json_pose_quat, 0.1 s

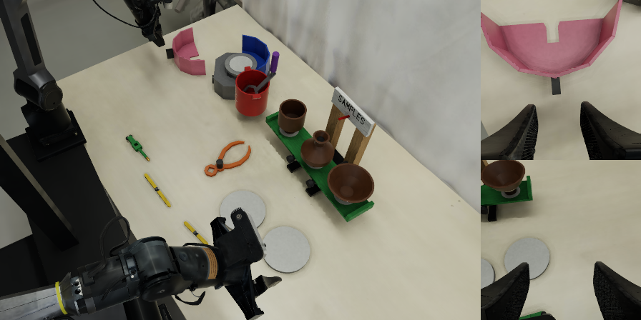R 212 -335 216, 73 -13 -67, -18 -98 0, 56. L 351 420 107, 27 -7 -96, -28 -96 -1, 38. Camera 48 -518 870, 30 48 -82, 85 -52 1
{"right": {"position": [0.212, -0.335, 0.216], "rotation": [0.036, 0.911, -0.081, 0.403], "gripper": 0.056}, "left": {"position": [0.351, 0.420, 0.107], "rotation": [0.014, 0.980, -0.140, 0.140], "gripper": 0.038}}

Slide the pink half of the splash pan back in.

{"right": {"rotation": [0.036, 0.911, -0.081, 0.402]}, "left": {"position": [0.355, 0.419, 0.102], "rotation": [0.019, 0.980, -0.130, 0.148], "gripper": 0.037}}
